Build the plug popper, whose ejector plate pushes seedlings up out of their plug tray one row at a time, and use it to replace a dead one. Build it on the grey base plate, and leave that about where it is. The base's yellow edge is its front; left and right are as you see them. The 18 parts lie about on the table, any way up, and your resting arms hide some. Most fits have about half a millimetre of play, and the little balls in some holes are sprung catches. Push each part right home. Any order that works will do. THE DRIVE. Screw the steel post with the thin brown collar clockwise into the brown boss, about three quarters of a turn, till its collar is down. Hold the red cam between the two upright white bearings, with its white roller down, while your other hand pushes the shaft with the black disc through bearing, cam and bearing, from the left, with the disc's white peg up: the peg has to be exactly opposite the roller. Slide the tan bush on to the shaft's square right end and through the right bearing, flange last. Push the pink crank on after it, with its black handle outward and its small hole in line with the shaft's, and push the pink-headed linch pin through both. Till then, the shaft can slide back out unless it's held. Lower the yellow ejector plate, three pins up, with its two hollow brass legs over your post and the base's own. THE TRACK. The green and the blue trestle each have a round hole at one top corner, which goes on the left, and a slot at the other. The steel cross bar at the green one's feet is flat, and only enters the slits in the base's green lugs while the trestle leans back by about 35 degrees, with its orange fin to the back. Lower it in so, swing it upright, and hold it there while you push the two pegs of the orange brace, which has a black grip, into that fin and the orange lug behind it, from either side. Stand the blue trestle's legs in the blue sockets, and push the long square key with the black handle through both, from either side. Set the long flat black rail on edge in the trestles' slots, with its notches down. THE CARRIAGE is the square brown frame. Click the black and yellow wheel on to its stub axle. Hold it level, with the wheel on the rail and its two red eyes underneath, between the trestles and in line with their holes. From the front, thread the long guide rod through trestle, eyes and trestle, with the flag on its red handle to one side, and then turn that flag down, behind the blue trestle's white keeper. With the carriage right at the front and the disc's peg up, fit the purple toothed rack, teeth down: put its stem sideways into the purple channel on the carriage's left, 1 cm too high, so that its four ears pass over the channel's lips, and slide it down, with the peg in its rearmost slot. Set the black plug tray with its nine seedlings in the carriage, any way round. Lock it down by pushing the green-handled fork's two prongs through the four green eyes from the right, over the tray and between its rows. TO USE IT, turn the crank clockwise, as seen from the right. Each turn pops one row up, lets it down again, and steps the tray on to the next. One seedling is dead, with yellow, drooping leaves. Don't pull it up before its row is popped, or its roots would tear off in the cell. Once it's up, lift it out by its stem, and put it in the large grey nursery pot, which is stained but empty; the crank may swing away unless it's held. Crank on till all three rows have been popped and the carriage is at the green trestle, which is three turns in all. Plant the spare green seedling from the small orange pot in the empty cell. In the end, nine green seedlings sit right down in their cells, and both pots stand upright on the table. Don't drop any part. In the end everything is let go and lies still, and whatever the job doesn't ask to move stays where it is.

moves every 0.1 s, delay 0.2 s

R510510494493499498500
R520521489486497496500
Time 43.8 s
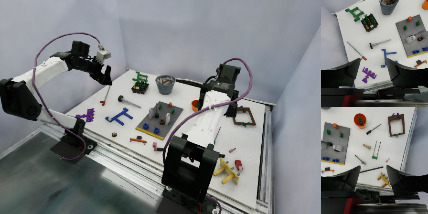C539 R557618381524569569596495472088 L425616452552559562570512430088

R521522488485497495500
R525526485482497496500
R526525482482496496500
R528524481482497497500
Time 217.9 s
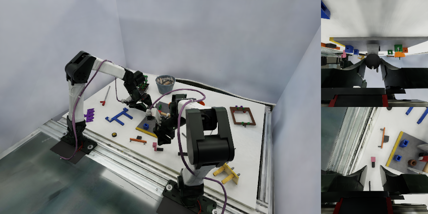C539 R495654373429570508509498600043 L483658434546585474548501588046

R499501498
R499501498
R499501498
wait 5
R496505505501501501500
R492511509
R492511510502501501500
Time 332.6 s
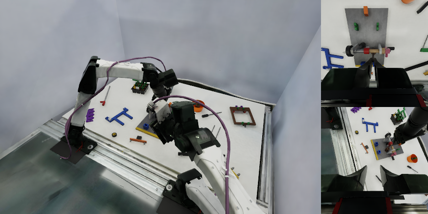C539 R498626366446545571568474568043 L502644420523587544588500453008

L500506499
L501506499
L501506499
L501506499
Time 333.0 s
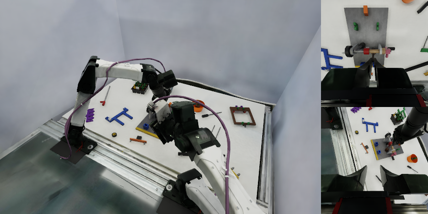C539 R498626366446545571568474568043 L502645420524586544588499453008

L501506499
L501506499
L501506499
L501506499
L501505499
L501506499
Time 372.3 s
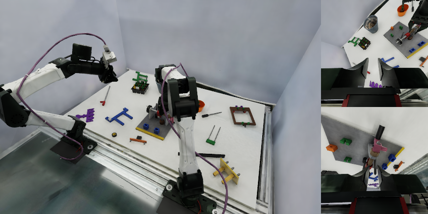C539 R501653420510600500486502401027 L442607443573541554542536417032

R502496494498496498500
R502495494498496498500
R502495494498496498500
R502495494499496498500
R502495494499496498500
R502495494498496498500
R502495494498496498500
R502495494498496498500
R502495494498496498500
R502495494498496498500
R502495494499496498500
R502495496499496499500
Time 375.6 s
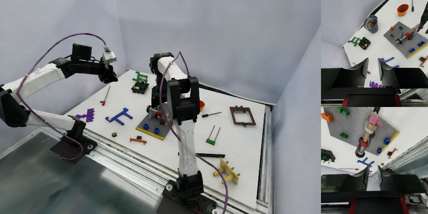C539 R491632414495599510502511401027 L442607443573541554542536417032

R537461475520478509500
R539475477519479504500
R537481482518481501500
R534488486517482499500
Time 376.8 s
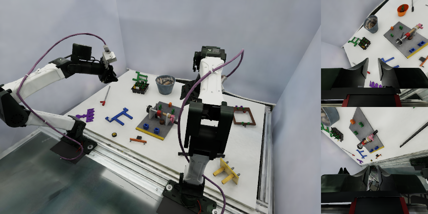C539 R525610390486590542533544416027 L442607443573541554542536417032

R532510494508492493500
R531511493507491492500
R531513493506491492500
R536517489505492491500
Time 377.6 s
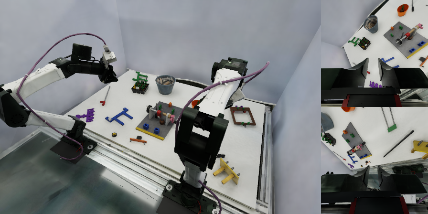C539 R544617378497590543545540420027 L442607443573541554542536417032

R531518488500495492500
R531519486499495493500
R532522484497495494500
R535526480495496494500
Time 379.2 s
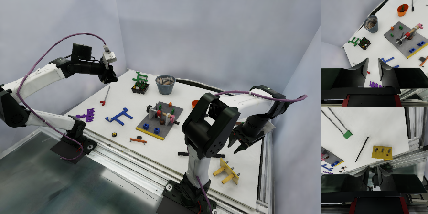C539 R571640348497599511547511413027 L442607443573541554542536417032

R516523494487502511500
R512522499491500508500
R507517501495500505500
R503515500497501504500
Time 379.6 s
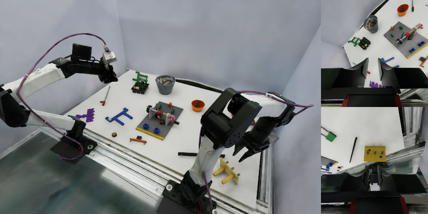C539 R576647344484599495545503411027 L442607443573541554542536417032

R501514500498501503500
R499515500499501503500
R497516500499501504500
R495518499499502504500
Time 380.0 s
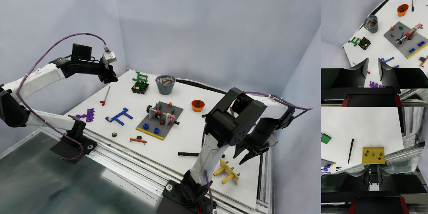C539 R576649343482598491545500411027 L442607443573541554542536417032

R494518499499502505500
R496515500499502504500
R498511501500502502500
R498509501
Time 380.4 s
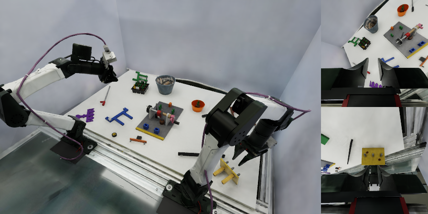C539 R576651342481598491545500411027 L442607443573541554542536417032

R498509501
R497509500
R497509500
R497509500
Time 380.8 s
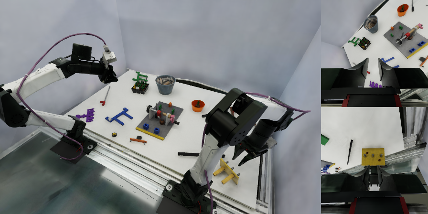C539 R576652342481598491545500411027 L442607443573541554542536417032

R498508501
R498508501
R498507501
R498507501
R498507501
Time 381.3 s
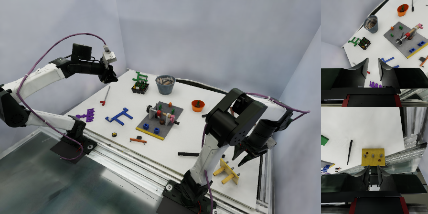C539 R576652342481598491545500411027 L442607443573541554542536417032

R498507500
R498506501
R497506500
R498506500
R497506500
R498506501
R498506501
R498506501
R500515502501501501500
R501523502501500499500
R502523502
R501522502
R501519502
R499518501
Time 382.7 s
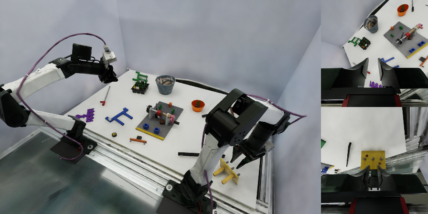C539 R575656342481598491545500411027 L442607443573541554542536417032

R498516501
R500514501
R499514501
R498513500499500502500
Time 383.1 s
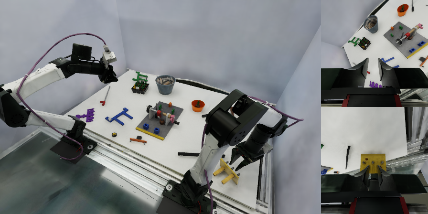C539 R575660342482598491545500411027 L442607443573541554542536417032

R496513500499500503500
R495512499499500503500
R495510499499500503500
R496508500
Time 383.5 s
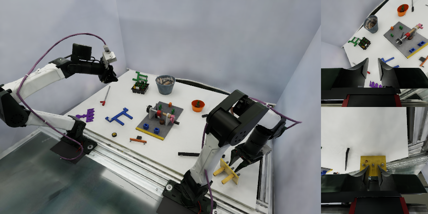C539 R575662342482598491545500411027 L442607443573541554542536417032

R498506501
R499506501
R498505501
R498505501
R498505501
R498505501
R498505501
R498504501
R498503501
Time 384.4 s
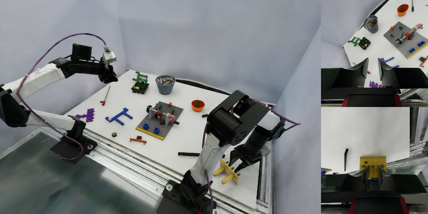C539 R574664341481598491545500411027 L442607443573541554542536417032

hold
hold
R499501500500500501473
R499500500500500501473
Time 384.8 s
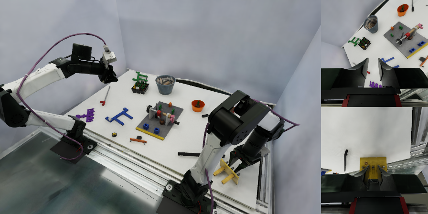C539 R574665341480598490545500411027 L442607443573541554542536417032

R499500500500500501482
R499500500500500501493
R499500500500500500493
R499500500500500501493
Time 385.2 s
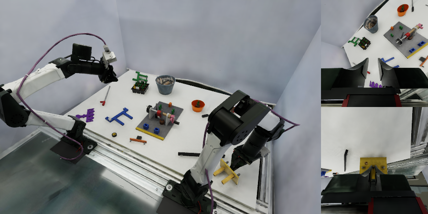C539 R574665342480597490545500411007 L442607443573541554542536417032

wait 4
R500483501498500498493
R501467501495500496493
R504456513495497490493
R509449524495493484493
R506449533497490480493
R503450537498489477493
R499453537500489476493
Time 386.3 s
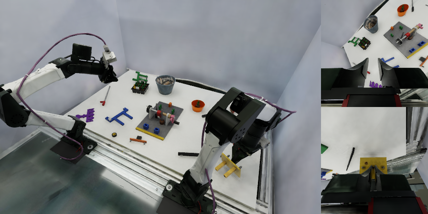C539 R576657348489598486550493414007 L442607443573541554542536417032

R497454538501490475493
R496456536504491476493
R496457536506492476493
R498461529507495479493
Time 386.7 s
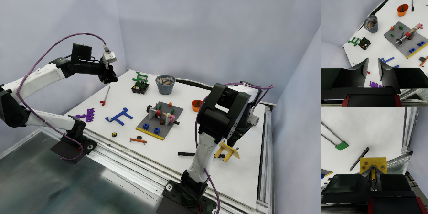C539 R574648362510598486561482423007 L442607443573541554542536417032

R497461529509495479493
R495461530511496479493
R495461530512495479493
R492459534515495480493
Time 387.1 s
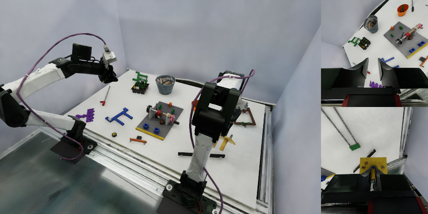C539 R570642373525596491566476429007 L442607443573541554542536417032

R491457535517495480493
R491457535518496481493
R488456536519496481493
R486456536521496482493
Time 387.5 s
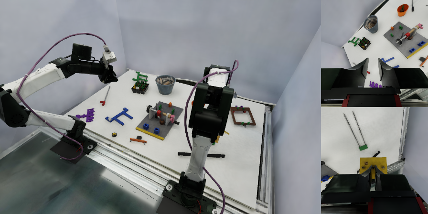C539 R563637381537593499569472434007 L442607443573541554542536417032

R485455535522496483493
R482454535523496484493
R481452535525497485493
R480450536526497486493
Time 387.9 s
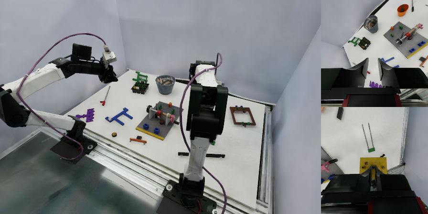C539 R555632391546588512573471438007 L442607443573541554542536417032

R490456527523499489493
R489455526524500490493
R486454526525500491493
R479451529527499491493
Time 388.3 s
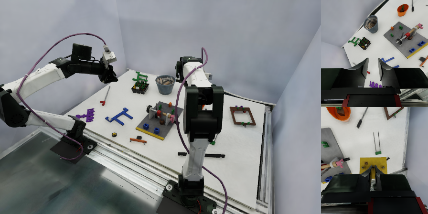C539 R546628399550583526576473440007 L442607443573541554542536417032

R482454527525498493493
R482452527526499494493
R482451526527500495493
R475448528529499495493
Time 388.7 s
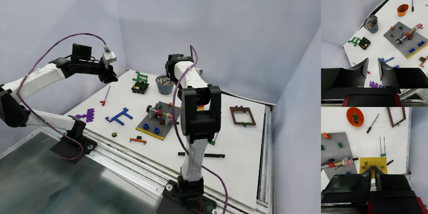C539 R537624404551577537578476443007 L442607443573541554542536417032

R479451525527499496493
R478452525527500498493
R478452526528501499493
R472450528529500499493
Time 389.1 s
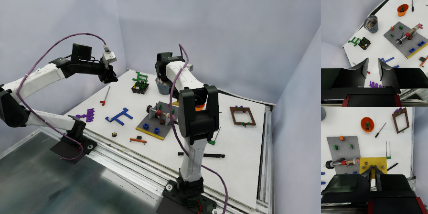C539 R527621409550572548582480446007 L442607443573541554542536417032

R475453526527500500493
R474456527526500502493
R474459528526500503493
R468461530527499503493
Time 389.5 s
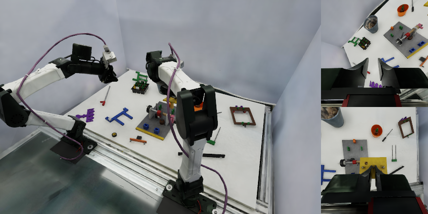C539 R517617413547565559585486448007 L442607443573541554542536417032

R471463528525500503493
R472474530522500503493
R475484531519501503493
R474489531518501502493
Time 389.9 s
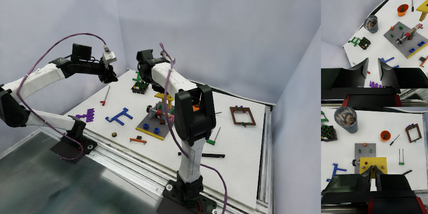C539 R506614418541559570588494453007 L442607443573541554542536417032

R481488525516501502493
R488491521514502502493
R497491519513504501493
R499492520512504501493
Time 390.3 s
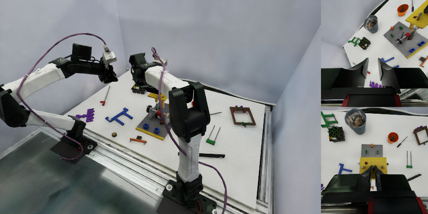C539 R498618423538556574590497456007 L442607443573541554542536417032

R499493519511504500493
R501492515510504500493
R503489512510504500493
R505486509510504500493
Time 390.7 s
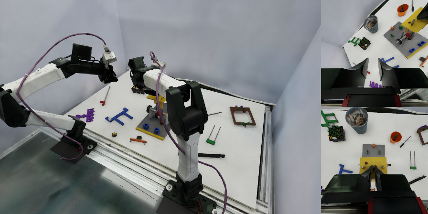C539 R496623426538555574590498456007 L442607443573541554542536417032

R505486509510504500493
R505486508510504500493
R505486508510504500493
R505483509510504500493
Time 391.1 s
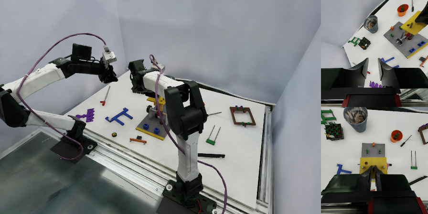C539 R497626426538556574590496456007 L442607443573541554542536417032

R504480510511504500493
R504477511511504500493
R504477510511504500493
R504478510511504500493
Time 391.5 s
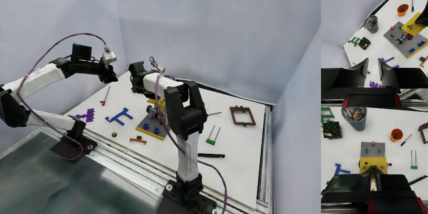C539 R497628425539556573590496456007 L442607443573541554542536417032

R504478510511503500493
R504478510511503500493
R504478509510503500493
R504477509510504500493
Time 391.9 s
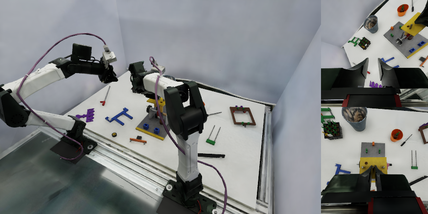C539 R497628425539556573590496456007 L442607443573541554542536417032

R504476509510504500493
R504476509510503500493
R504476509510503500493
R504476509510503500493
R504476509510503500493
R504476509510503500493
R504477509510503501493
R503479507509503501493
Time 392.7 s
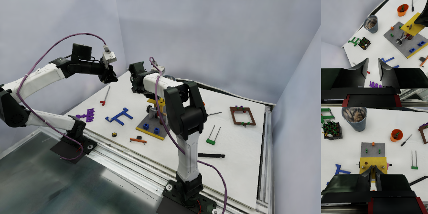C539 R497628426539555574589496456007 L442607443573541554542536417032

R502482505507502501493
R502482505507502501493
R502482505507502501493
R503482505507502501493
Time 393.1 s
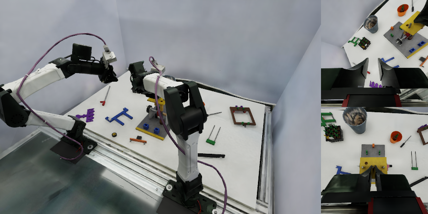C539 R497627427540553575589497455007 L442607443573541554542536417032

R503483505507502501493
R503483505506502502493
R503483505507502502493
R503483505507502502493
R503483505506502502493
R503483505506502502493
R503483505507502502493
R503483505507502502493
R503483505507502502493
R503483505506502502493
R503483505506502502493
R503483505506502502493
R502483504506502502493
R502483504506502502493
R501484504506502502493
R502485504506502501493
R502486504505502501493
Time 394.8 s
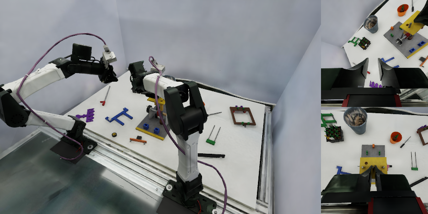C539 R497626427540553575589497455007 L442607443573541554542536417032

R502486504505502501493
R503486504505502501493
R502486504505502501493
R503486504505502501493
R502486504505502501493
R503486504505502501493
R502486504505502501493
R502486504505502501493
R502486504505502501493
R502486504505502501493
R503486504505502501493
R502486504505502501493
R502487504505502501493
R500491501
R499496499
R499499497
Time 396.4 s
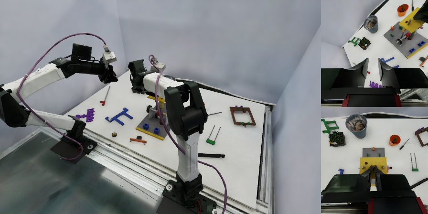C539 R498623428542548577588499452007 L442607443573541554542536417032

R499500497498498502493
R498500497498498502493
R498501497498498502493
R497501497498498502493
R497502497498498501493
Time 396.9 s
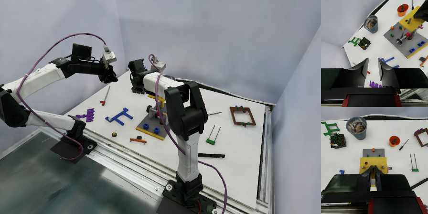C539 R498622429543547577588500452007 L442607443573541554542536417032

R497502497498498501493
R498502497497498501493
R499502497497498501493
R499502497497498501493
R498504496497498501493
R498506496497498501493
R498506496497498501493
R499506496497498501493
R499506496497498500493
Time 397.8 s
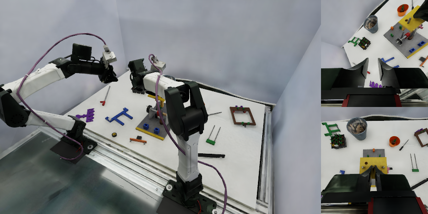C539 R498622429543547578588500452007 L442607443573541554542536417032

R499506495497498500493
R499507495497498500493
R499507495496498500493
R500508494496498500493
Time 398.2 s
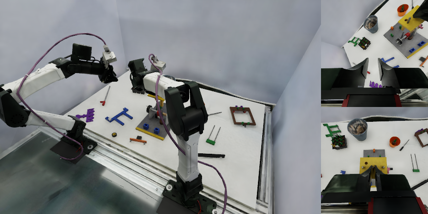C539 R498621429543546578587501452007 L442607443573541554542536417032

R500508494496498500493
R500508494496498500493
R500509494496498500493
R500509494495498500493
R500509494495498500493
R500509494495498500493
R499509494495498500493
R499509494495498500493
R499509494495498500493
R500509494495498500493
R499509494495498500493
R499508494496498500493
R498508495496498500493
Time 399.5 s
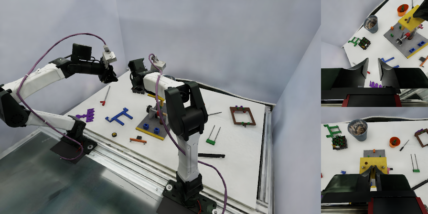C539 R498621429543546578587501451007 L442607443573541554542536417032

R499508495496498500493
R499508495496498500493
R499508495496498500493
R499508495496498500493
R499508495496498500493
R499507496496498500493
R498507496497498501493
R498506497
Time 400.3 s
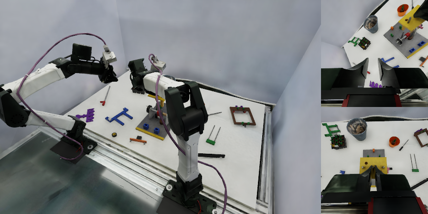C539 R498621429543546577587500451007 L442607443573541554542536417032

R498505498
R498504498
R498504499
R498504499
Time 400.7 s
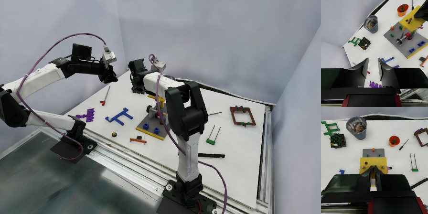C539 R498622428542547577588500452007 L442607443573541554542536417032

R499504499
R499504499
R499503499
R499503499
R499503499
R499503499
R499503500
R498502500
R498502500
R498502500
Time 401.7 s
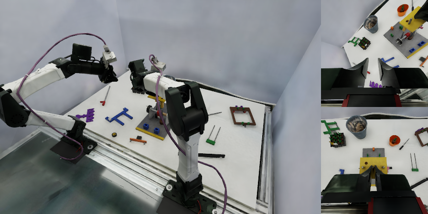C539 R498622428542548577588500453007 L442607443573541554542536417032

R499502500
R499502500
R499502500
R499503500
R500505500
R500504500
R500504500
R500501501
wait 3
R499500502
R499500502
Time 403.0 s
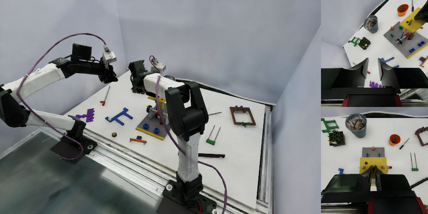C539 R498624427541549577588499453007 L442607443573541554542536417032

R500499503
R500499502
R500500502
R500500502
R500500502
hold
R500499502
hold
R500501501
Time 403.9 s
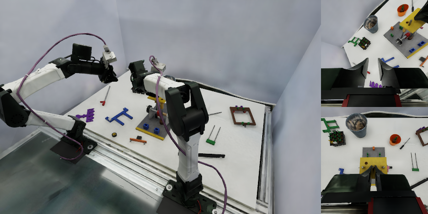C539 R498624427541549577588500453007 L442607443573541554542536417032

R501502501
R501502501
hold
hold
